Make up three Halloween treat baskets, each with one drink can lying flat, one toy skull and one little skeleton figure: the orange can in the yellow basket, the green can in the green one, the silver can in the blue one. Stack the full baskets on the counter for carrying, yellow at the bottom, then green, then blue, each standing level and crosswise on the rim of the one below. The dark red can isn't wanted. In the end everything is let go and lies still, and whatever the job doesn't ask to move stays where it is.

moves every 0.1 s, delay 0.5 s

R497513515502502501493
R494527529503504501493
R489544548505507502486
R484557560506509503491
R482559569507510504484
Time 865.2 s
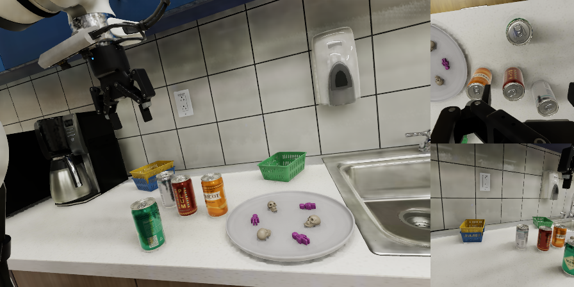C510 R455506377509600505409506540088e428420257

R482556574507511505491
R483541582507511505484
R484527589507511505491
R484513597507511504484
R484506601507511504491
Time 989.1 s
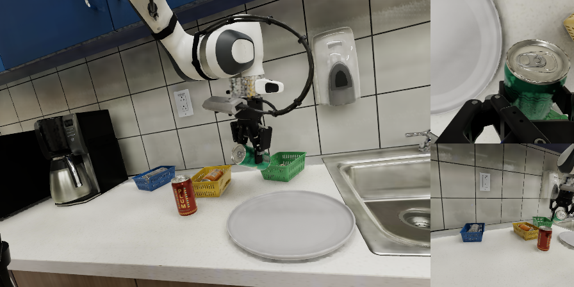C510 R521544407494599514448485584057e460424314

R537500536505495485490
R528497524503497490490
R520491514501499493490
R516485508501500495490
R514481505501501496490
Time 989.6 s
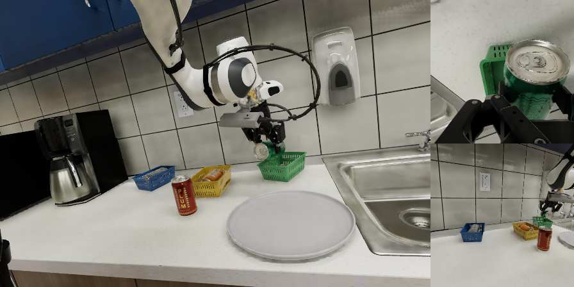C510 R539547431523593529431495572057e465433327

R512481503501501497490
R511482502500501497490
R511482502500501497490
R509485501
R505489499
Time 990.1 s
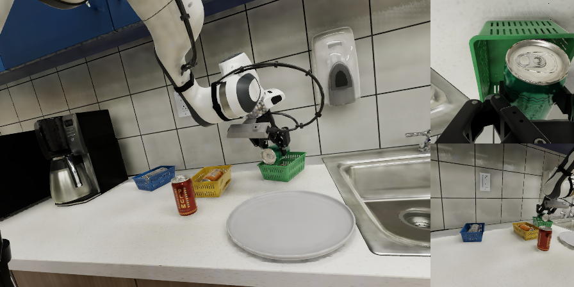C510 R544552438530590533428499569057e468440334

R500494497
R497498496
R496499496
R497499497
R498499497
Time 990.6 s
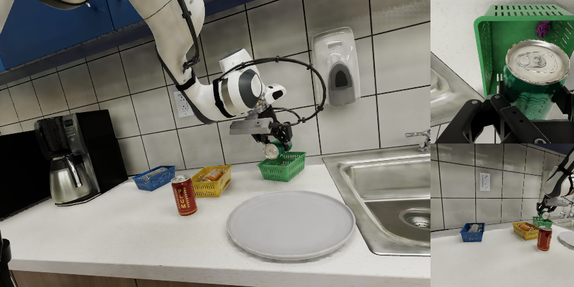C510 R547548440533588534428500569057e468440334

R499500497
R499501498
R499501498
R499501498
hold
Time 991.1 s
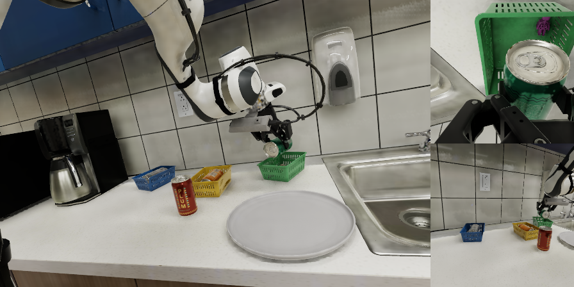C510 R547547440533588533428501570057e468439333

hold
hold
hold
hold
hold
hold
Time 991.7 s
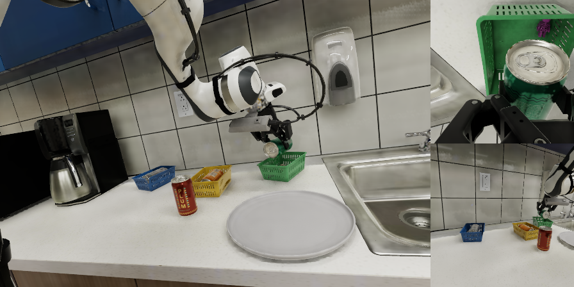C510 R547547439533589533428501570057e468439333

R503506504
R507511506
R509520508
R511528509
R511534510
R511537512
R510536513
R509534514
R509528514
R509523513503500500490
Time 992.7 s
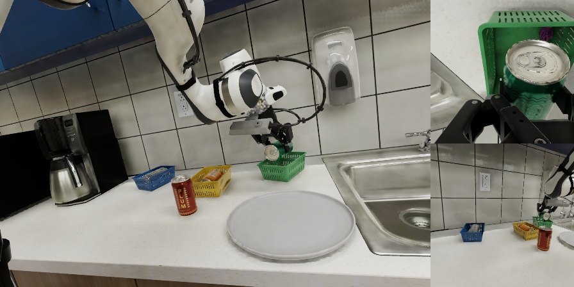C510 R547550438532589532428501570057e468440334

R509516513503500500490
R509511512503500500490
R508508512503500500490
R506506512503500500490
R506506512
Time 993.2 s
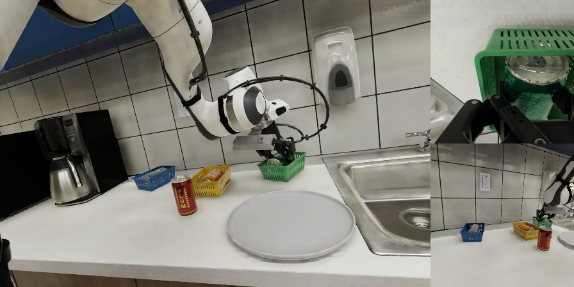C510 R548561438532589531428502569057e470445338

R505506512
R505506512
R505506510
R504505507
R503503504
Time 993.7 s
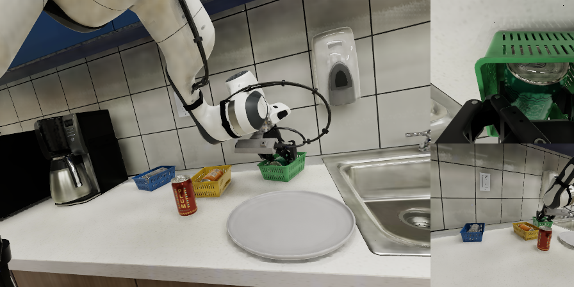C510 R548563438533589531428502569057e471447339

R501501502
hold
R498500499
R498500498
R499500498
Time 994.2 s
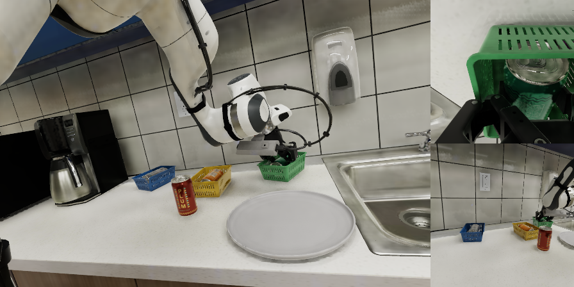C510 R550565441533588533428501569057e472449340

R499500498
R499500498
R499500498
R499500498
R499500498
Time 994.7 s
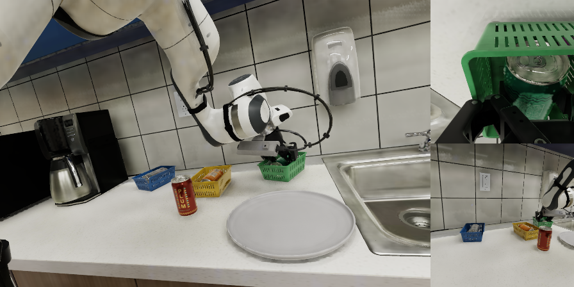C510 R550565442533588534428500570057e473450341

R499500498500500500514
R499500498500500500508
R499500498500500500508
R499500498
R499490498
R498479498
R499463497
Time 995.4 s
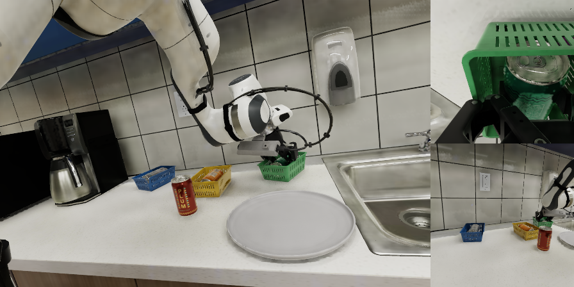C510 R550565442533588534428500569057e473450341

R498452495499500501500
R502449486497500506491
R505450479497500511491
R513462469496499517476
R521474463496498522483
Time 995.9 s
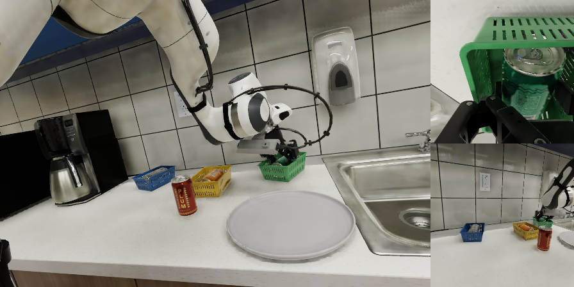C510 R551562442533588535428500569065e473448339

R523489466497498522476
R521500473498498520485
R513508486499498514491
R505513497499499509500
R501513505499499505500
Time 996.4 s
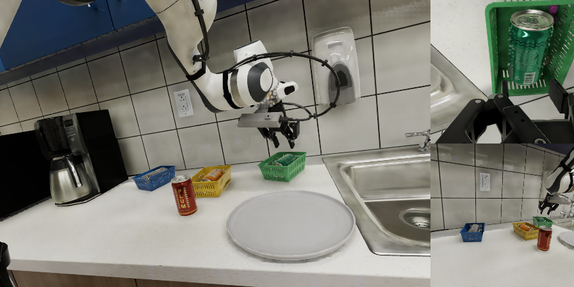C510 R553546437523591533428493569047e474441331

R499511508499500504500
R501507507
R503504505
R504503503
R504503503
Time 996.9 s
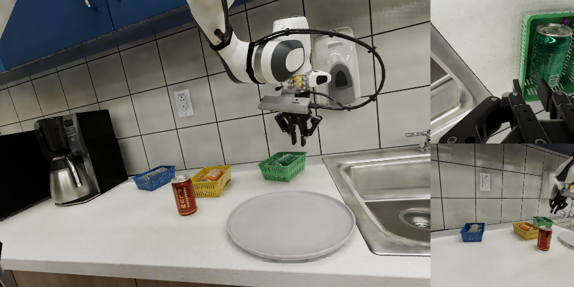C510 R559544427505595532429481568026e481440324

R504504502
R503503502
R502502501
hold
hold
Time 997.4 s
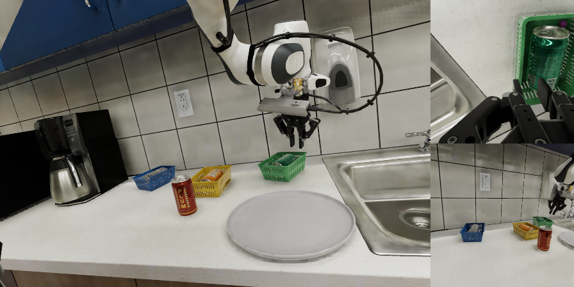C510 R558545428503595531429480568026e482441325

hold
hold
hold
hold
hold
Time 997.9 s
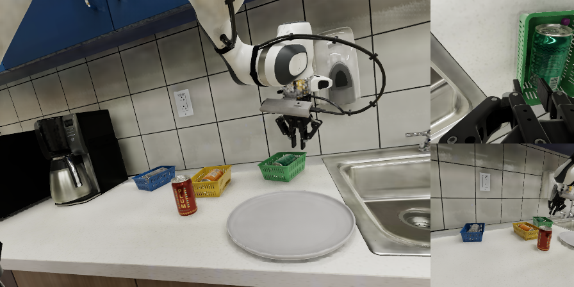C510 R559546429502595531429479568026e484443326

hold
hold
hold
R501507501
R502514504500499499500
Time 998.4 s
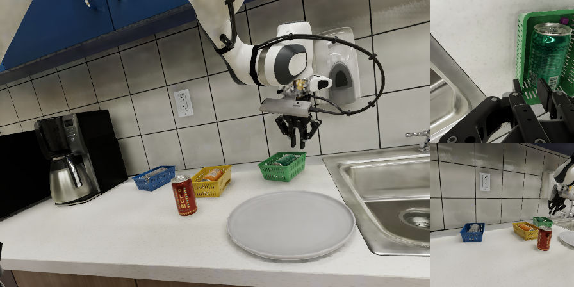C510 R559546429502595531430479568026e484443326

R502523506
R502530509
R503532510
R503532512501498497500
R504527511501498497495
R504522511501498497495
R504515510501498497500
R505510509501498496500
R505506508501498496500
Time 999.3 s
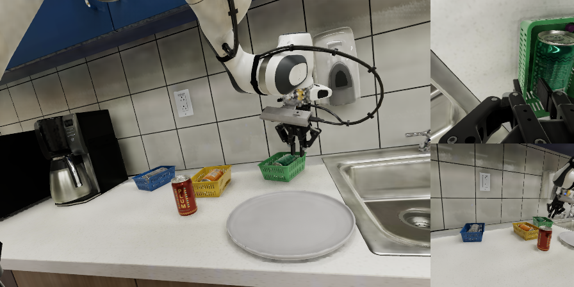C510 R558553429500595530430478569026e485445327

R505504507501498496500
R505504507501498497500
R506504506501498497500
R506504506501498497500
R505504505501498497500
